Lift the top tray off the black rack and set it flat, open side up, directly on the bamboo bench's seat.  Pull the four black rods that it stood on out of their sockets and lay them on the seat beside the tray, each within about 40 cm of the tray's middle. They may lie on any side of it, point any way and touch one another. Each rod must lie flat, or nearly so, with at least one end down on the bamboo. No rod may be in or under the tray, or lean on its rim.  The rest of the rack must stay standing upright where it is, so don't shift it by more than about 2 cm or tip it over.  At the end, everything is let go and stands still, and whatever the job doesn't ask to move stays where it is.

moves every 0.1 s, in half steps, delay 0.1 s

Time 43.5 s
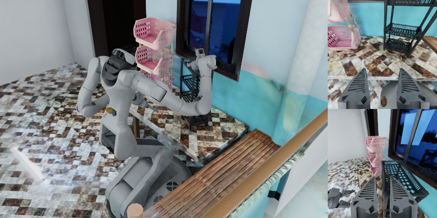C534 R549723724475544586596500528049e546732599 L479819729547571553571504430119e370753638 E500539

B520508519
B516506514
B511504508
B507503504
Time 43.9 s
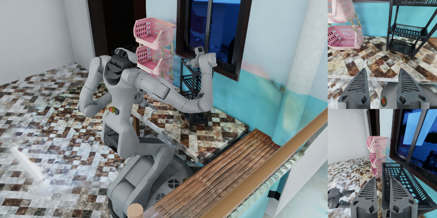C534 R548723731472544585595500531049e549732605 L478819733546571554574504432119e371753639 E500539

hold
hold
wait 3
R496518513
R490538524
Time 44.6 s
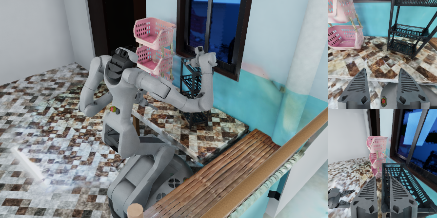C534 R547723732472544585595500532049e549733606 L478819733546571554574504433119e372753639 E500539

R494550528
R499552527499502499500
R501544521e493510493
R503534514e497508492
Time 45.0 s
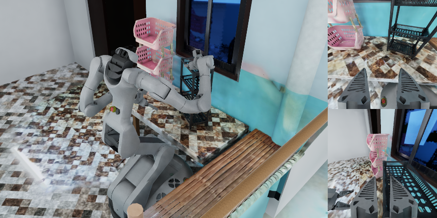C534 R545732737472545585595499532049e546735607 L478819733546571554574504433119e372753639 E500539

R506526508
R503524508
R504520507
R506516506
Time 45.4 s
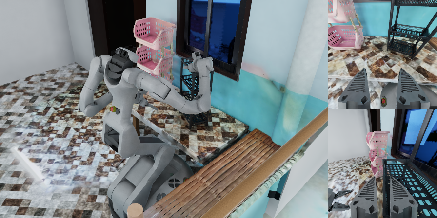C534 R544736739471545585595500532049e546737606 L478819733546571554574504433119e372753639 E500539

R508512503500502500460
R507508501500502500460
R507506501500502497471
R507504501500502497494
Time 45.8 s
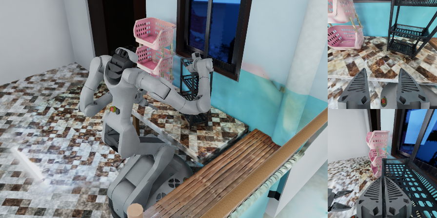C534 R544737739472545585595500532006e545737606 L478819733546571554574504433119e372753639 E500539

R507504501500500500494
R508504500500502500494
R504490499
R504478499
